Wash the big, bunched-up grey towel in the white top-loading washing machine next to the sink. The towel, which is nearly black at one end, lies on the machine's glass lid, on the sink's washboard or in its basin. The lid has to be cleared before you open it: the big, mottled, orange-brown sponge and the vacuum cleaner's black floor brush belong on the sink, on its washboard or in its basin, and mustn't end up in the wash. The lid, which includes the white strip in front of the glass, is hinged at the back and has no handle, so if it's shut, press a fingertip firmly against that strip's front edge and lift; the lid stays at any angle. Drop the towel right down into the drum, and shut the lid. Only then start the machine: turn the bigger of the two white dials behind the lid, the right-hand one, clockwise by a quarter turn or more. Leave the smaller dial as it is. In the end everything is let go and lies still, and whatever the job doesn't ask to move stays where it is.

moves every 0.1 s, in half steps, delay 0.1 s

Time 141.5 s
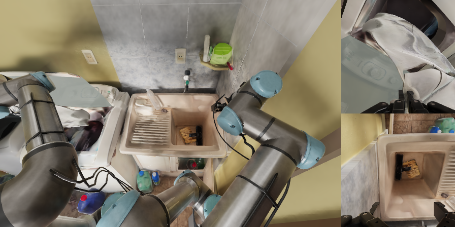C549 R565628365498588547400496502087 L323612382474578557418514444009

L406604526500512500491
L428616527500510500491
L451632528
L467646527
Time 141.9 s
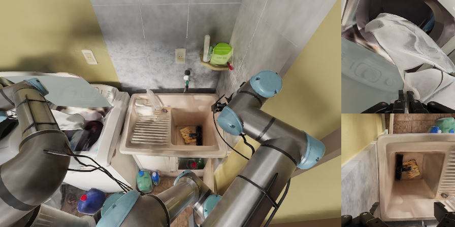C549 R565628365498588547400496502087 L311624385477578559415514449009

L481654526
L491658525
L501660523
L511660522
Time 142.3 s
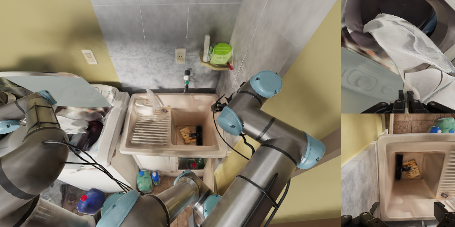C549 R565628365498588547400496502087 L307641389478578559415514450009

L520660518
L526660514
L534660509
L539660508
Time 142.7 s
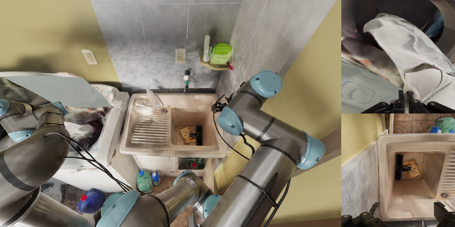C549 R565628365498588547400496502087 L309660391478578559414514450009

L543658505
L545658505
L545652505
L544644504
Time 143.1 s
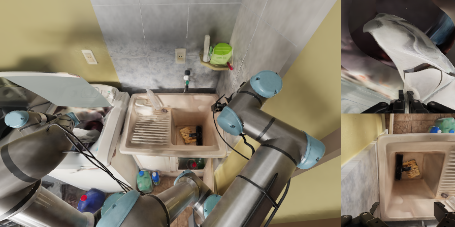C549 R565628365498588547400496502087 L314679392478578559414514450009

L536618501
L529594502
L520562502
L512538500
